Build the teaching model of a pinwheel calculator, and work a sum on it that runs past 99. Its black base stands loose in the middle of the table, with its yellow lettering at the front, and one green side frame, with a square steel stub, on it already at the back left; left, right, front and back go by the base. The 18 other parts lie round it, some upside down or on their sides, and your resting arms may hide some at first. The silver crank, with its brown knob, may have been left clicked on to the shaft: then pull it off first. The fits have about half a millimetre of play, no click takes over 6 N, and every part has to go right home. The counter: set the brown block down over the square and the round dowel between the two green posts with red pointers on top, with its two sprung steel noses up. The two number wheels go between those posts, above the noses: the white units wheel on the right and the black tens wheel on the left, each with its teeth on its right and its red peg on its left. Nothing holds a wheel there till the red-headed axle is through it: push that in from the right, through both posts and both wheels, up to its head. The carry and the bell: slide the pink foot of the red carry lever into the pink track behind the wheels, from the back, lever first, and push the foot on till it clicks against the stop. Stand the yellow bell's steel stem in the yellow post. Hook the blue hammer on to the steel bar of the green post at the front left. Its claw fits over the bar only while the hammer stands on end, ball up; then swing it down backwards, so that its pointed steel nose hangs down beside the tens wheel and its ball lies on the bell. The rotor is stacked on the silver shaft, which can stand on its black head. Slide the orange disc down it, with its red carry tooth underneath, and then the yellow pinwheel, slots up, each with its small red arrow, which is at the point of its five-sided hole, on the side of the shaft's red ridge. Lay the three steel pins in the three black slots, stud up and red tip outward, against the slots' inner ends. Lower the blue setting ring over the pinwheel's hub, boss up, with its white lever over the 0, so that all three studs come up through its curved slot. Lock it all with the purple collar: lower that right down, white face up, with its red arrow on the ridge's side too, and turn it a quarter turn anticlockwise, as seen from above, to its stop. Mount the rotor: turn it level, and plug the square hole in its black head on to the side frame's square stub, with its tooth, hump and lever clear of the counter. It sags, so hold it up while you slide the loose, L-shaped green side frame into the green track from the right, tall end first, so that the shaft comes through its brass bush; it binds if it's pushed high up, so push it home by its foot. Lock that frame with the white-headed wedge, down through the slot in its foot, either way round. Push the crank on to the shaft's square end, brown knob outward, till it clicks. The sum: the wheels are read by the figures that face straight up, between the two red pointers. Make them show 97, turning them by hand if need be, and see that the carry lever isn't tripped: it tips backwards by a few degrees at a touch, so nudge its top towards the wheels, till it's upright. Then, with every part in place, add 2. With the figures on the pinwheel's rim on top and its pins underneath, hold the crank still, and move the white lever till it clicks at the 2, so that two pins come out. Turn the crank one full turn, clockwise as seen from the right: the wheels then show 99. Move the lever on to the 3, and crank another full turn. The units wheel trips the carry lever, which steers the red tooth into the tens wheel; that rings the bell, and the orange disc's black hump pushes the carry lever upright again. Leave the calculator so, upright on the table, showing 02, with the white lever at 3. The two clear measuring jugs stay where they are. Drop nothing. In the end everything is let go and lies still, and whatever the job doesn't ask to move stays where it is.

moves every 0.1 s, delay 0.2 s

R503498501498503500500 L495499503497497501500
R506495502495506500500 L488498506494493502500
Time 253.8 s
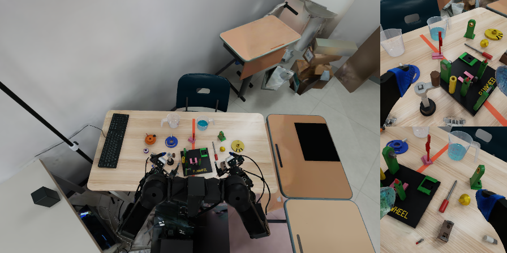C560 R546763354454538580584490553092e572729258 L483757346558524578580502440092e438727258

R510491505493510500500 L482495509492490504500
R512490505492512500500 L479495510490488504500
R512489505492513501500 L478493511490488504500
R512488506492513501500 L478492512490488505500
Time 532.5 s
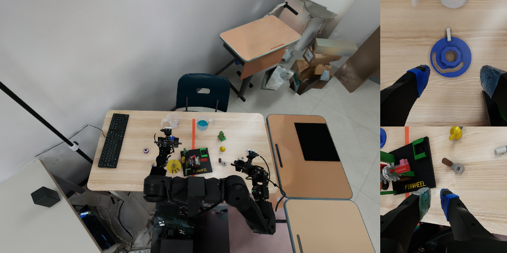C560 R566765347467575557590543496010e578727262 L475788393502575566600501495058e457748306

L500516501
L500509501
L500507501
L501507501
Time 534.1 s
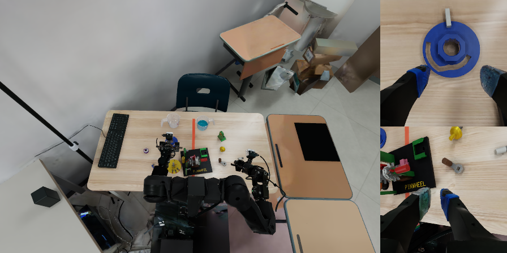C560 R566765347467575557590543496010e578727262 L476804392503576565600501495058e459748308

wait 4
L500502502
L501504504
L501506505
L502507504
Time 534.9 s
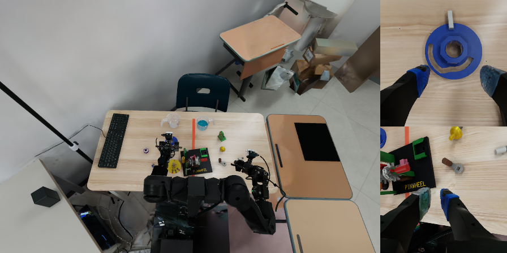C560 R566765347467575557590543496010e578727262 L475804393502576566600502495058e459748309

L503507504
L504506503
L504506504
L503506504
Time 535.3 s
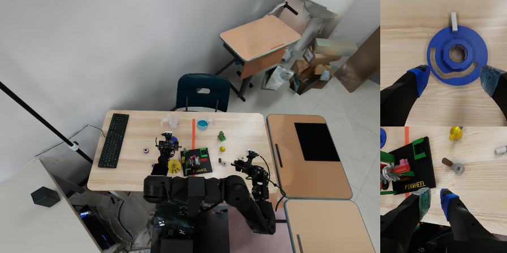C560 R566765347467575557590543496010e578727262 L474807395501575566600502496058e460747312

L503507504
L503507504
L503507504
L503505503
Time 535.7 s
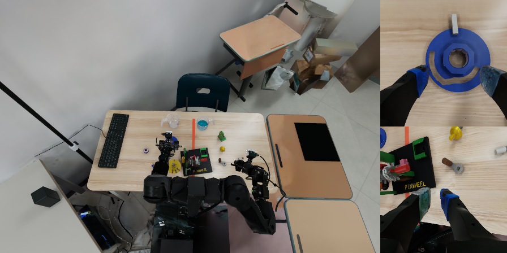C560 R566765347467575557590543496010e578727262 L474809397501575566600502496058e461746315

L503505503
L503506504
L503507504
L502506503
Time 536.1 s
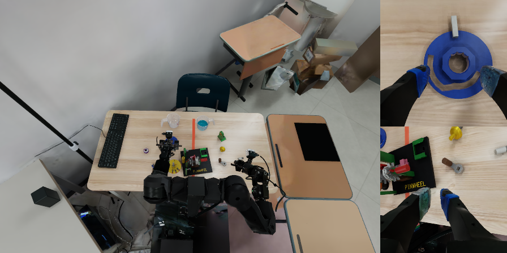C560 R566765347467575557590543496010e578727262 L474811399501575566600502496058e462744318

L503504501
L503502500
L503501499
L503501499
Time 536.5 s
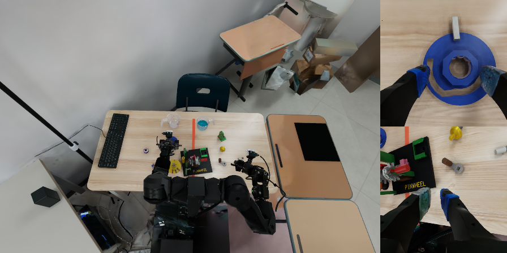C560 R566765347467575557590543496010e578727262 L474812400501576565600502496058e464743321

L503501499
L503501499
L502500499
hold
hold
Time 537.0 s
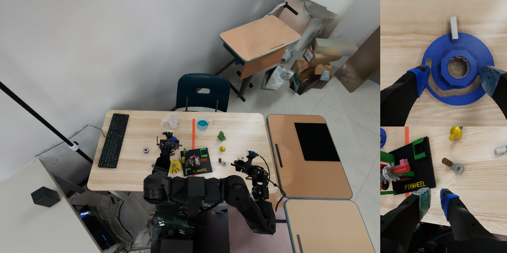C560 R566765347467575557590543496010e578727262 L475812400501576565600502496058e464743321

hold
hold
L500501500500500500460
L500501500500500500460
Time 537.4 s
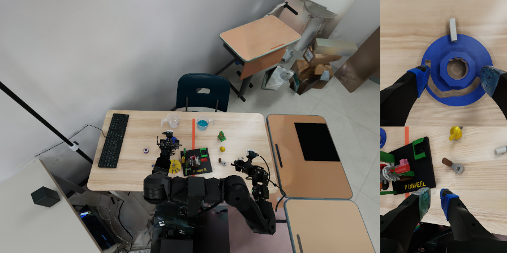C560 R566765347467575557590543496010e578727262 L475812401502575566600502496058e464743321

L500500500500500500460
L500501499499500500461
L500500500500500500461
L500500500500500500461
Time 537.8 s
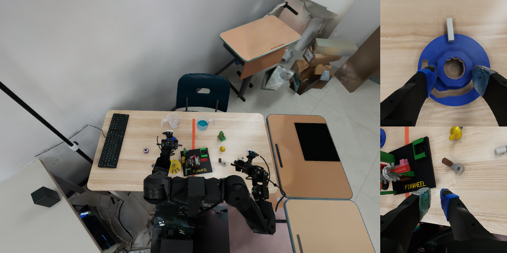C560 R566765347467575557590543496010e578727262 L475812401502575566600502495040e464743321

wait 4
L500487500
L500473500
L496476495502508500490
L491488488502515500490
L486499480500517501490
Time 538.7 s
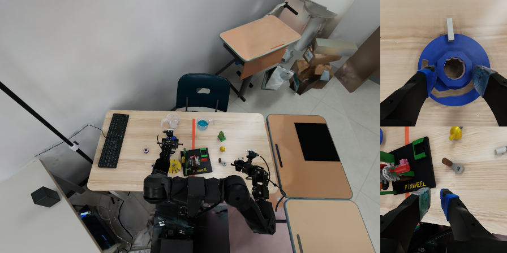C560 R566765347467575557590543496010e578727262 L476806400504576565600501492040e461745317

L487501479500518501490
L488499481500518500490
L488499482500518500490
L488500483501518500490
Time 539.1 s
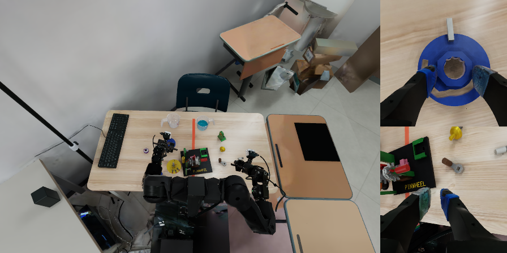C560 R566765347467575557590543496010e578727262 L472805391520576562595501467040e452745311

L488500482501518500490
L488501482500517501490
L487502484499514501490
L491501488500510501490
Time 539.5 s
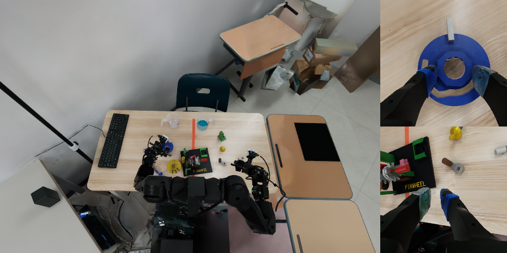C560 R566765347467575557590543496010e578727262 L468804383537575555582501443040e443743308

L493504492500507501490e487490504
L495505495500506500490e490491507
L493506495500506501490
L495504498501504500490
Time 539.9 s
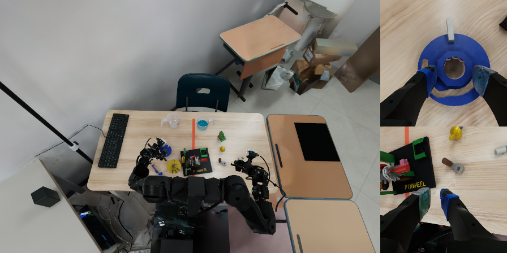C560 R566765347467575557590543496010e578727262 L465806376544576548573500432040e439740308

L495505497500504501490
L496504497500504500490
L497502499e495493507
L498501500e495494505
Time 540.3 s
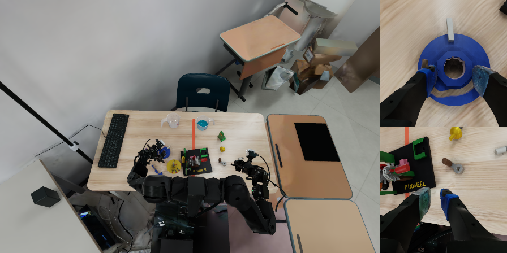C560 R566765347467575557590543496010e578727262 L464808374546576545569501428040e438739310

L497500501
L498498502
L498498503
L498498502
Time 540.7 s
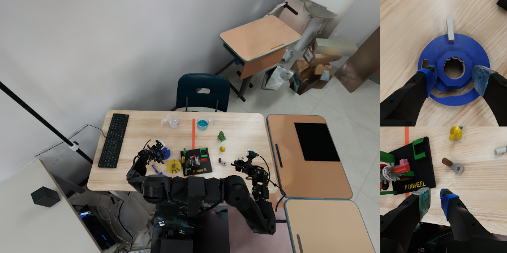C560 R566765347467575557590543496010e578727262 L463809373548576543567500426040e437737312

L499498502
hold
hold
hold
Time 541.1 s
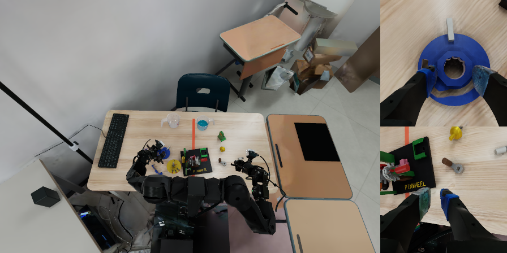C560 R566765347467575557590543496010e578727262 L463809374548576544567501426040e437737312

L500503501
L500506502
L500508500
L503509500
L502508500
L501505499
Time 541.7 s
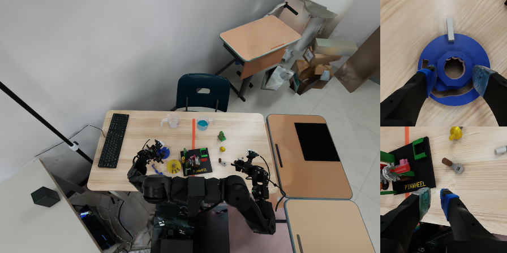C560 R566765347467575557590543496010e578727262 L462811375548575545568501427040e438737313

L501502499
L501502499
L501502498
L501502498
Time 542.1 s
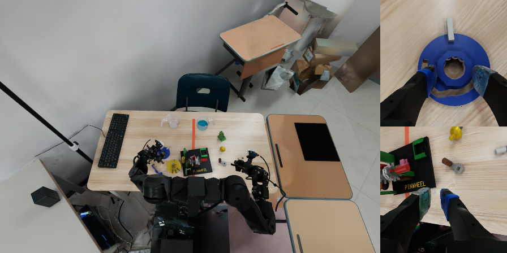C560 R566765347467575557590543496010e578727262 L462812375547575546568501427040e439738315

L501502498
L501502498
L501502498
L502501499
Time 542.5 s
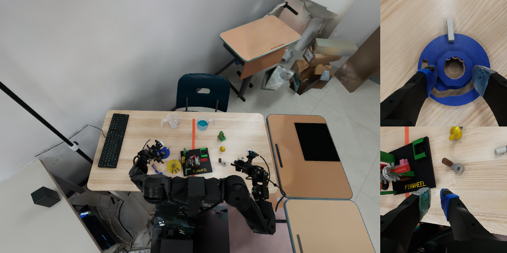C560 R566765347467575557590543496010e578727262 L462812375547575546568501427040e439738315

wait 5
L500500499501500500514
L500500499501500500512
L499500500500500500509
L498499501
L498499501
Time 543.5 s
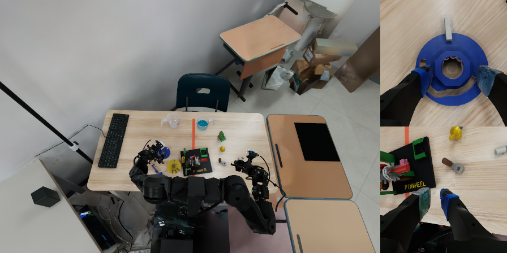C560 R566765347467575557590543496010e578727262 L463812375548575545568501426050e440738315

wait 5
L494490495500499500508
L488480489500498500508
L489479488499492502500
L494485489496486503500
L504489491496484501500
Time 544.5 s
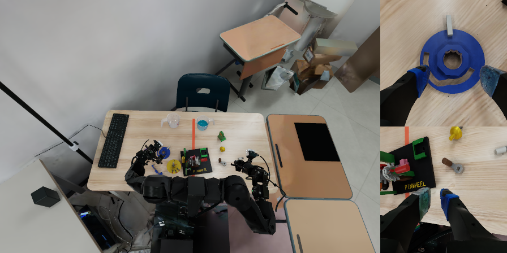C560 R566765347467575557590543496010e578727262 L459808373545577546570502429057e435736310

L505493494496484502500e494498486
L504495494495484503500e497499491
L504496494495485503500
L505498495497491501500
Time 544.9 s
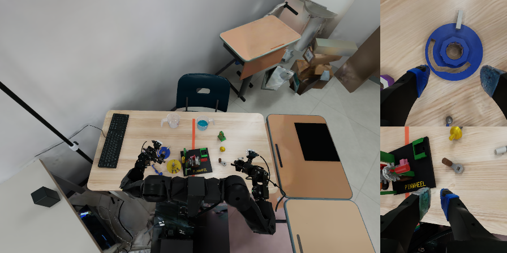C560 R566765347467575557590543496010e578727262 L459804372529581551586502448058e431736302

L504499499
L502500499
hold
hold
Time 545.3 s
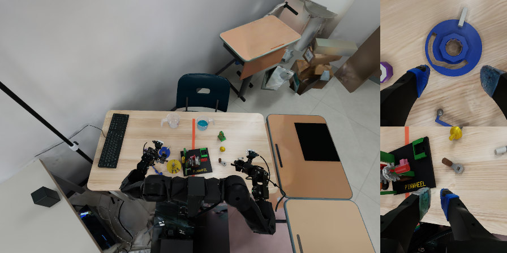C560 R566765347467575557590543496010e578727262 L460803371522583551590503457058e431736300

L501503501
L502505503
L502506504
L502505506
L502506505
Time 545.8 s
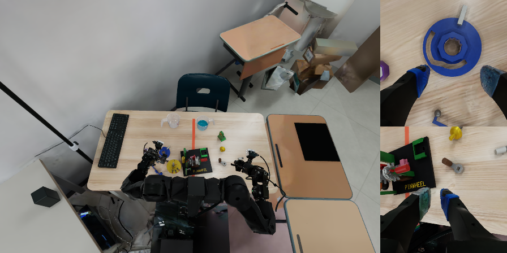C560 R566765347467575557590543496010e578727262 L461804371522584550591501458058e431737300

L502506505
L501504503
L502504503
L502506504
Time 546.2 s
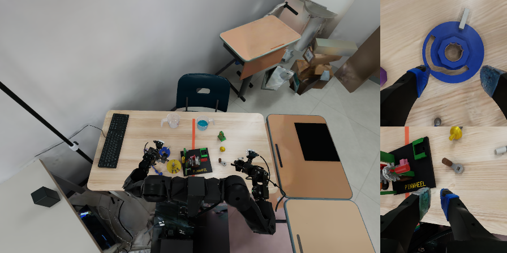C560 R566765347467575557590543496010e578727262 L461807373522584550591501459058e434738302

L502506505
L501506504
L501506505
L502506504
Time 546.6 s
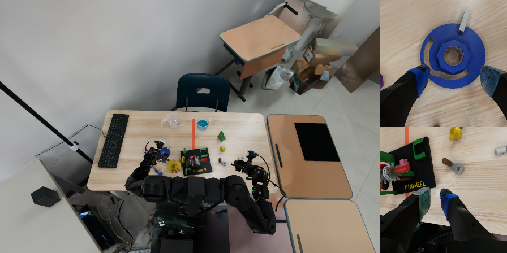C560 R566765347467575557590543496010e578727262 L462809374522584551591501459058e435739304

L502505504
L501506504
L502506505
L501506504
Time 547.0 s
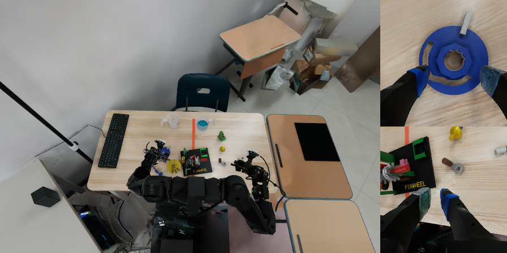C560 R566765347467575557590543496010e578727262 L463811376522583551591501459058e437740306

L501503503
hold
hold
hold
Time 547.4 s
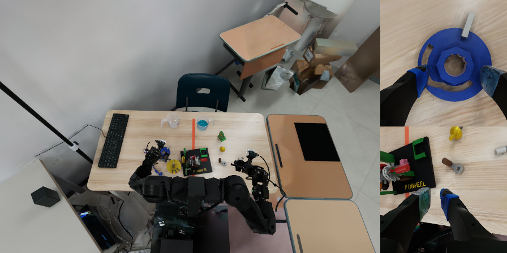C560 R566765347467575557590543496010e578727262 L463813377522584551591501459058e439740307

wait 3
L500500500500500499460
L500500500500500499460
L499500500500499500460
L499500500500499500460
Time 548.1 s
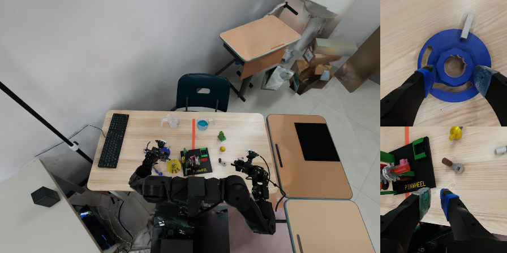C560 R566765347467575557590543496010e578727262 L463813377522583551591501458043e439740308

L500500499500500500460
L500500499500500500460
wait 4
L501486500
L501473500
L500456502
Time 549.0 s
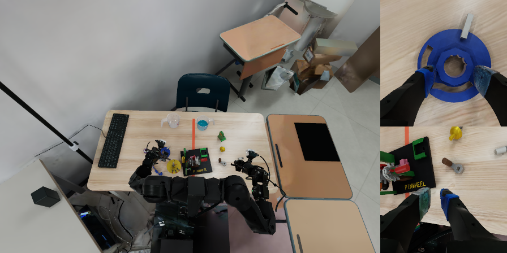C560 R566765347467575557590543496010e578727262 L463813377522583551591501458043e439740308

L499446502
L501441501502500499490
L503442500502499499490
L509452489502493500490
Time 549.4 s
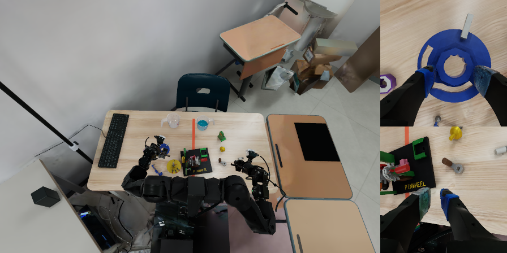C560 R566765347467575557590543496010e578727262 L463795377522584550591501459043e431736303

L515460480502487500490
L522478471500485499490
L524491470500484499490
L523497469500483499490e516518483
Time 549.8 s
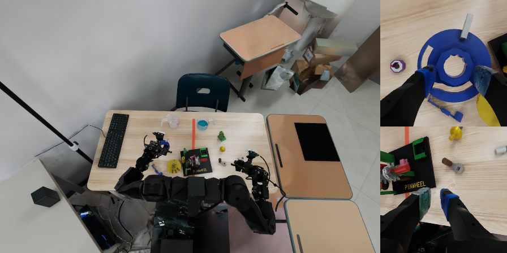C560 R566765347467575557590543496010e578727262 L466777373513583554596502473043e427733299

L526498468500484498490e522521483
L526499468500484497490
L523498473500486498490
L519501478498490497490e539522477
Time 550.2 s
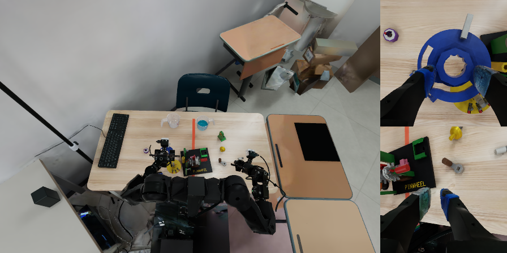C560 R566765347467575557590543496010e578727262 L473775363497582557600504500043e433739293

L515501483499491497490e536515478
L509501486500491499490
L512503485498493498490
L509502488499494499490e527505483
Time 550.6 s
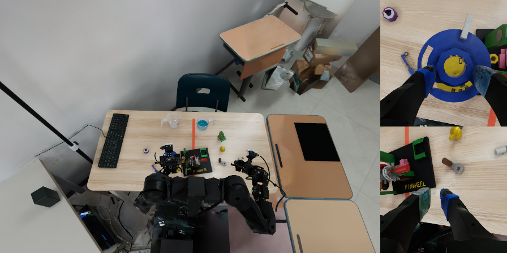C560 R566765347467575557590543496010e578727262 L479774357489582556599503516043e447746284

L508501490500495498490e526503483
L505502493499497499490
L501503497
L501506498500499500490e517499488
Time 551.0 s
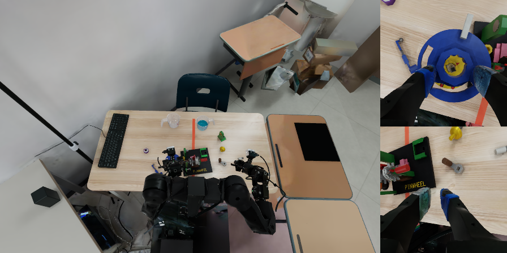C560 R566765347467575557590543496010e578727262 L482774353486583554597501523043e457748278

L502508497e522498485
L500510495498497500490
L499506497
L499503499e506499496
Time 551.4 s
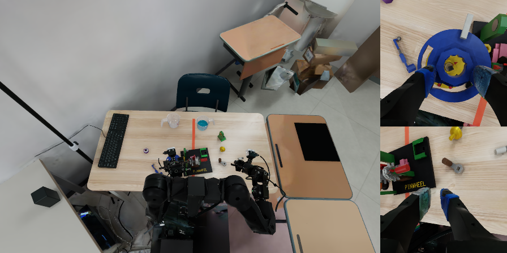C560 R566765347467575557590543496010e578727262 L483776352486582555597500525043e462748275

Le504499496
L499502499
hold
hold
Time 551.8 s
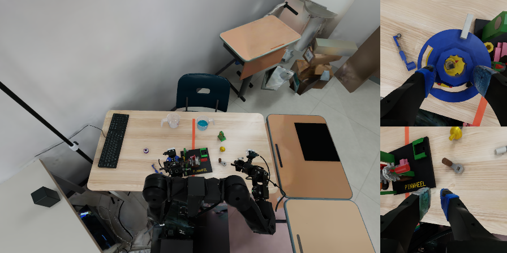C560 R566765347467575557590543496010e578727262 L483777352485583554597500526043e464748274

hold
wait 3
L500503500
L500506500
L500508499e509498493
